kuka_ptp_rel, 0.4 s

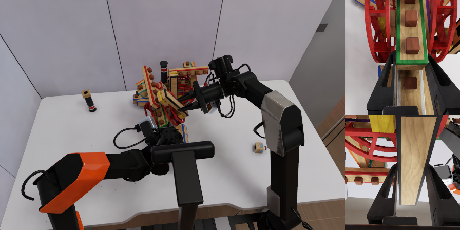R joints 21 115 -106 37 64 126, 341 -37 228, -6 94 -33, -99 -11 -12, 31. L joints -66 101 -61 -13 53 -55, 300 18 171, 92 -15 -35, 5 -86 50, 31. Camera -175 45 830, 62 -7 -78, -11 -99 0

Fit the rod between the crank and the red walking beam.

R: PTP_REL {A1 0.54, A2 0.12, A3 0.78, A4 -1.64, A5 -0.39, A6 0.88}
R: GRIP(0.0)
L: GRIP(0.0)
